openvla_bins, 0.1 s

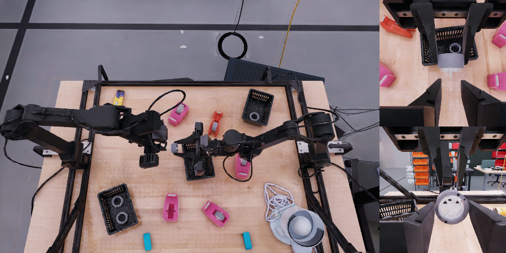R -42 75 927, -100 0 -3, -1 -92 40, 34. L -88 64 903, 53 33 78, 1 92 -40, 21. Camera 1060, 3 -40 -92

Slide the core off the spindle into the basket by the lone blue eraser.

128 128 128 128 128 128 0 128 128 129 128 132 126 60
